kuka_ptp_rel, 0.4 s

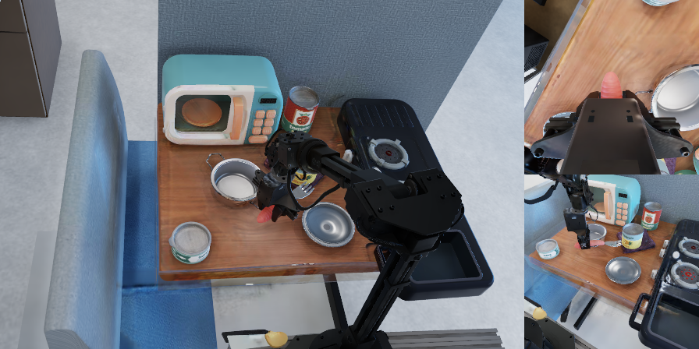R joints 13 3 30 2 56 -116, 269 62 74, 0 0 -100, 80 60 0, 21. Camera -210 242 743, 63 -19 -76, -10 -98 17

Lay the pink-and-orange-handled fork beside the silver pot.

PTP_REL {A1 4.56, A2 2.27, A3 -3.62, A4 -0.15, A5 1.02, A6 42.51}
GRIP(0.0)
